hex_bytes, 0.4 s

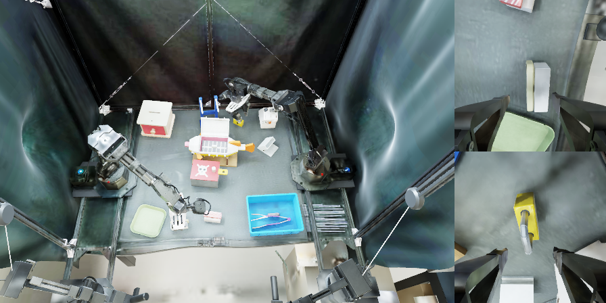R 94 1276 1000, 20 96 -18, 63 1 77, 50. L -192 1279 456, -1 100 2, 13 2 -99, 54. Camera 1340, 1 85 53, 100 -1 0

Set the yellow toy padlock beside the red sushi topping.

8D67F18A78008008002C180281A8C28008008001D1
